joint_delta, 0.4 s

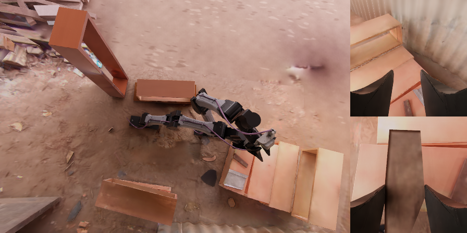R joints 84 137 138 -31 2 2, 78 416 200, 13 85 -51, 99 -16 -1, 54. L joints 52 55 99 -48 8 0, 164 405 495, 72 70 -6, 70 -72 1, 39. Camera 244 23 1340, -23 -3 -97, -14 99 0

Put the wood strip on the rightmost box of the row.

R499514483509513503459 L500500500500500500499
